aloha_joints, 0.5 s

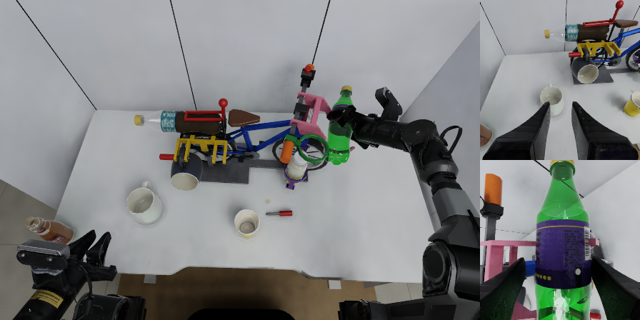R joints -7 94 -75 48 44 -9, 445 -256 262, 64 44 -63, -17 -72 -67, 77. L joints -7 9 -34 0 57 0, 127 292 292, 87 -10 -49, -11 -99 1, 25. Camera 1 -6 850, 49 2 -87, 3 -100 -1
[-0.119, 0.156, -0.597, -0.001, 1.000, 0.002, 0.25, -0.119, 1.645, -1.302, 0.843, 0.768, -0.153, 0.77]

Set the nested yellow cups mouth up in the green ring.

[-0.119, 0.156, -0.597, -0.001, 1.000, 0.002, 0.26, -0.158, 1.597, -1.290, 0.819, 0.822, -0.144, 0.78]
